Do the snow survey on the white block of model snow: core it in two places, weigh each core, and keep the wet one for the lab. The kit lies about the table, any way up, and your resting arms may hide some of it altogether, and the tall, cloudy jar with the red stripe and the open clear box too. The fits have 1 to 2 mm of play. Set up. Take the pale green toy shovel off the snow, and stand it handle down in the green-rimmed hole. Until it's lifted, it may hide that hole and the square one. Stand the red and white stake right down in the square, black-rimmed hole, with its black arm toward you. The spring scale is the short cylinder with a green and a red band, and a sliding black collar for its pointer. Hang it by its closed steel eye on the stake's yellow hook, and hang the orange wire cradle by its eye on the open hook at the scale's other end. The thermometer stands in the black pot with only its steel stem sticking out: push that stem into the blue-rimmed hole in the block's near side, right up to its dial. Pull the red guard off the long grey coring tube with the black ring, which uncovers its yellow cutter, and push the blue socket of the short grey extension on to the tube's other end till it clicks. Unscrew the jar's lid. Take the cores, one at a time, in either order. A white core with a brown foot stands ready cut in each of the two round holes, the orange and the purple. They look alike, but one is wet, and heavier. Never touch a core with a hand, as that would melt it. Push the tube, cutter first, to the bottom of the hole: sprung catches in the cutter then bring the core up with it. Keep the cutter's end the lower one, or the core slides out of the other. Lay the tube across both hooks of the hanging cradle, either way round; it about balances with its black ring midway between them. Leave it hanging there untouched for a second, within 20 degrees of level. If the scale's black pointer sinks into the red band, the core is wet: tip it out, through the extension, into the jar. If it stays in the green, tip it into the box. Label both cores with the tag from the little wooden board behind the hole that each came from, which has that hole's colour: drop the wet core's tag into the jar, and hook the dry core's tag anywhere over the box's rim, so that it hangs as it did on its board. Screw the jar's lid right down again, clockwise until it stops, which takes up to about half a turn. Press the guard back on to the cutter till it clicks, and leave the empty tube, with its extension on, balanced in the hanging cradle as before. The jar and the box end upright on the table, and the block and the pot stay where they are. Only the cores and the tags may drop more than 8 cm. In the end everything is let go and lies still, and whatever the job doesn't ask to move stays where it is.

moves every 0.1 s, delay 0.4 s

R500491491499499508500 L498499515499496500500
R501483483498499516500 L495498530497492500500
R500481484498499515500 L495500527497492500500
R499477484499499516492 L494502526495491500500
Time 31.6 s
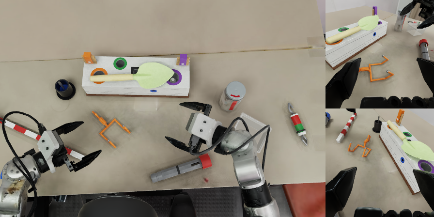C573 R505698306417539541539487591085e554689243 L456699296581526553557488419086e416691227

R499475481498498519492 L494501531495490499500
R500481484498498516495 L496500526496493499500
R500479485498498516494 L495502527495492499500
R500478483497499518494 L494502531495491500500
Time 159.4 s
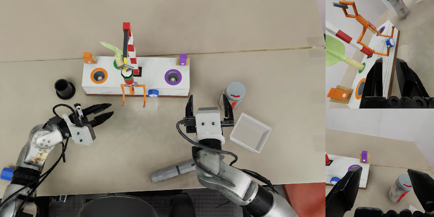C573 R526681316507520598599486496070e559680246 L467704316586521547521569431019e419690250

R511527496505522499500
R509528496505521499500
R507528497506519499500e467524490
R505527498505517499500e465522490
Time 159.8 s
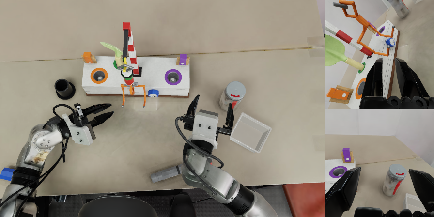C573 R530688316533516593594489468072e551689247 L467704316586521547521569431019e419690250

R505526498505516498500
R503513499504510496500
R499513499504507497500
R496512499504506498500e478507495
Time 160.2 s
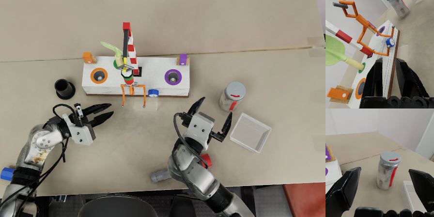C573 R533698315556513582583494445072e542697246 L467704316586521547521569431019e419690250

R495514499504506500500e474508495
R497508499503504499500
R498505500503503497500
R494506500502501498500
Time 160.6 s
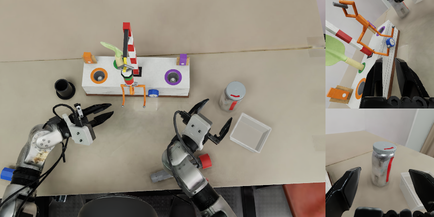C573 R535706315568510572573495432072e533701244 L467704316586521547521569431019e419690250

R493506501503501499500
R494505500503502499500e483502497
R493505500503502499500e481502497
R493504500503501498500
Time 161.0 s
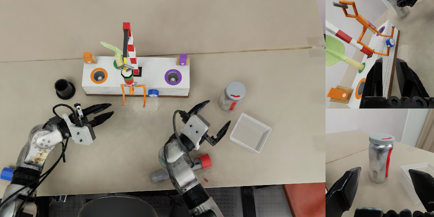C573 R536709315573509568568497427072e527703243 L467704316586521547521569431019e419690250

R495501501502500497500
R492498501502498498500
R491496501502497499500
R491496501502497499500
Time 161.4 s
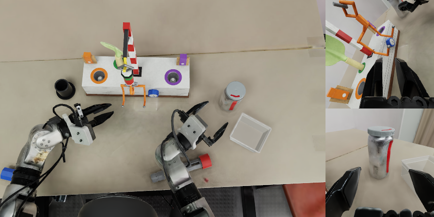C573 R536712315576509564564499423072e523703244 L467704316586521547521569431019e419690250

R491496501501497499500
R491496501501497499500
R490496501501496499500
R490496501502496499500
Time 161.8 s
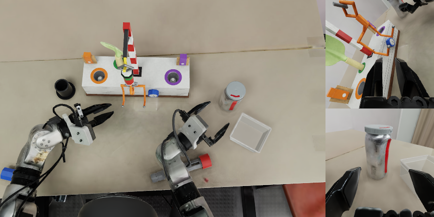C573 R537713315578507563563499422072e522703244 L467704316586521547521569431019e419690250

R490496501501496499500
R490497501501497499500
R490497501501497499500
R490497501501497499500
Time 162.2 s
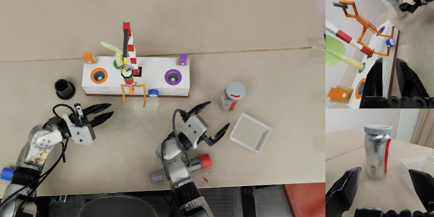C573 R537713315578508562563499422072e522703244 L467704316586521547521569431019e419690250

R490497501501496499500
R490496501501496499500
R493496505502496499500
R495496509502495499500
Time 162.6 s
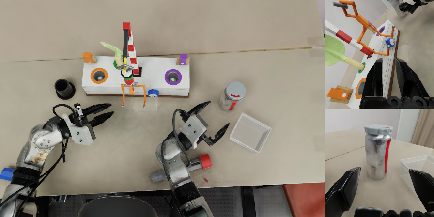C573 R537713315578508562563498422072e522703244 L467704316586521547521569431019e419690250

R497497511502495500500
R497498510501495500500
R496498509501496500500
R495498509501496500500
R495498509502496500500
R496498508502495500500
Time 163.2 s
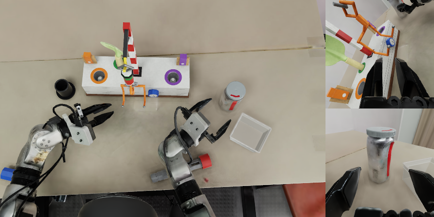C573 R539713318577507564564500423072e523702246 L467704316586521547521569431019e419690250

R495497506501496499500
R493497504501496499500
R491497503501496499500
R491497502501496499500
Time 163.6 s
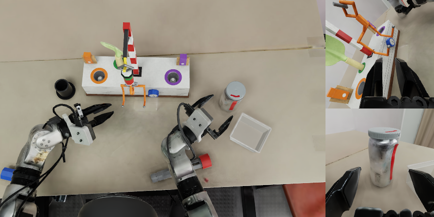C573 R540713321576508565565501424072e523702247 L467704316586521547521569431019e419690250

R491497502501497499500e495501497
R491497501501497499500e495501498
R492496501501497498500
R492496501501497498500
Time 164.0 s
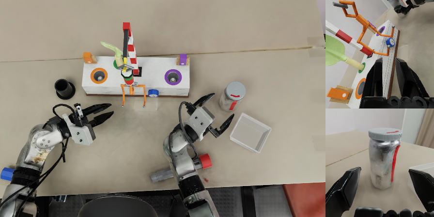C573 R540713321575508565566501425072e523702248 L467704316586521547521569431019e419690250

R491496501501497498500
R491496501501496498500
R490496502501496498500
R490496502501496498500
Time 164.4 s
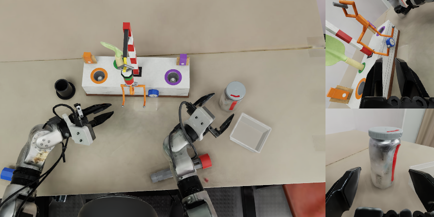C573 R540713321575509565565501424072e523702248 L467704316586521547521569431019e419690250

R490496502501497498500
R490496502501497498500
R496496507501496498500
R502496512502496498500
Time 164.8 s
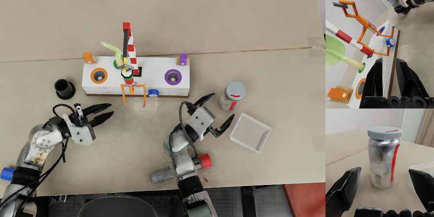C573 R541713321575509565565501424072e523702247 L467704316586521547521569431019e419690250

R506497515502496498500
R507499515501497499500
R505499513
R502499511
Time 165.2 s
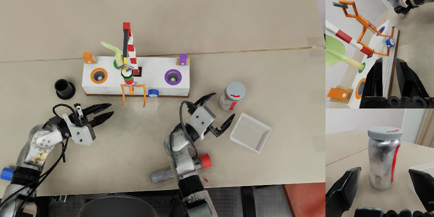C573 R542713323575507566566501425072e523702249 L467704316586521547521569431019e419690250

R498499507501497499500
R494498504501497499500
R492497503501497498460
R491496503501497498460
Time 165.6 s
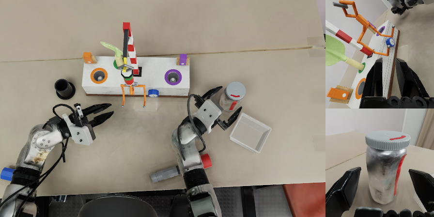C573 R547713327575508566566501425072e524700252 L467704316586521547521569431019e419690250

R491496503501497498460
R491496503501497498460
R491496503501496498460
R491496503501496498460
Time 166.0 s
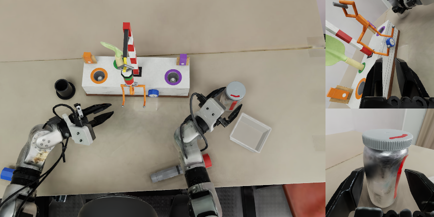C573 R547714327575508565565501424055e525700253 L467704316586521547521569431019e419690250

R491487503501496499490
R491478503501497498490
R491472502501497499490
R491471502501497499490
